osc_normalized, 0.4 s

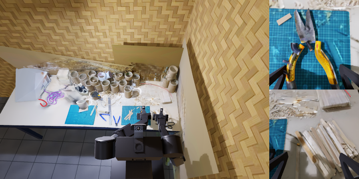R 408 -235 73, 71 -8 -70, -10 -100 1, 100. L 430 -73 16, 49 0 -87, 1 -100 1, 97. Camera -193 19 1435, 56 0 -83, -1 -100 -1

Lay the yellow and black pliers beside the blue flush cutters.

[0.000, 0.000, 0.000, 0.000, 0.000, 0.000, -0.99, 0.008, 0.009, 0.005, 0.002, -0.009, 0.012, 0.09]
